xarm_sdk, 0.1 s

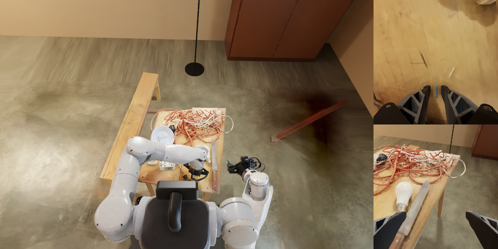R 351 -296 166, 77 22 -60, 29 -96 1, 82. L 321 -83 13, 0 0 -100, -38 -92 0, 15. Camera -114 -18 1222, 55 -1 -84, 1 -100 2
right.set_servo_cartesian([350.7, -296.3, 165.7, 179.1, -53.1, 17.3])
right.set_gripper_position(850)
left.set_servo_cartesian([320.8, -82.6, 13.4, 180.0, 0.0, -22.6])
left.set_gripper_position(158)

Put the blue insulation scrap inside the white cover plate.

left.set_servo_cartesian([320.3, -83.4, 11.5, 179.8, 0.1, -22.7])
left.set_gripper_position(137)
